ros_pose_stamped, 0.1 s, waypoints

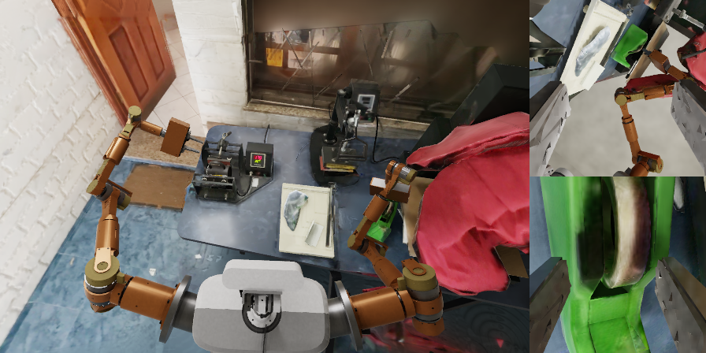R 493 -567 151, -3 -31 -95, -42 -86 29, 34. L 662 317 303, -10 -91 -40, 45 -40 80, 42. Camera -140 -3 1265, 56 1 -83, 4 -100 1
right_pose: {position: {x: 0.4928, y: -0.5666, z: 0.1508}, orientation: {x: 0.964, y: -0.216, z: 0.017, w: 0.157}}
right_gripper: {position: 0.0342}
left_pose: {position: {x: 0.6616, y: 0.3170, z: 0.3026}, orientation: {x: 0.819, y: 0.170, z: -0.168, w: 0.521}}
left_gripper: {position: 0.0415}

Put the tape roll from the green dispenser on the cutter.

right_pose: {position: {x: 0.4930, y: -0.5732, z: 0.1488}, orientation: {x: 0.965, y: -0.222, z: -0.003, w: 0.142}}
right_gripper: {position: 0.0332}
left_pose: {position: {x: 0.6615, y: 0.3168, z: 0.3026}, orientation: {x: 0.818, y: 0.176, z: -0.171, w: 0.520}}
left_gripper: {position: 0.0424}
